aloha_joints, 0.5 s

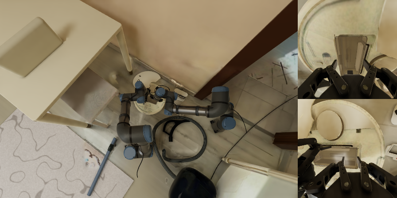R joints -26 -124 -83 -55 89 99, 439 111 91, 7 11 -99, -58 -80 -13, 45. L joints -102 -110 -103 -65 75 295, 483 173 86, -18 -22 -96, 80 -59 -2, 88. Camera 74 272 1504, 27 -7 -96, -27 -96 -1
[-1.773, -1.917, -1.802, -1.139, 1.312, 5.147, 1.00, -0.455, -2.168, -1.442, -0.966, 1.558, 1.730, 0.51]

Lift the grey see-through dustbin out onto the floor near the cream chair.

[-1.773, -1.917, -1.802, -1.139, 1.312, 5.147, 1.00, -0.455, -2.173, -1.441, -0.963, 1.557, 1.730, 0.50]
